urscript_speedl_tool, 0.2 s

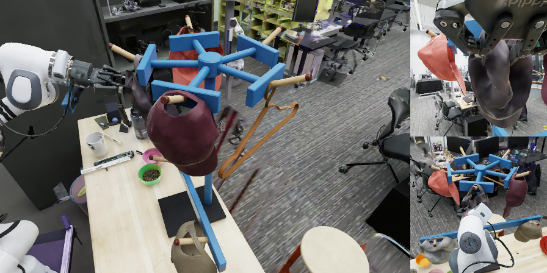R -239 405 693, 93 35 10, 10 3 -99, 41. Camera 1039, 0 67 75, 100 0 0

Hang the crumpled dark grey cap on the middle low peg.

speedl(in_tool([0.044, -0.010, -0.093, 0.00, 0.00, 0.00]), a=5)
rq_move(249)
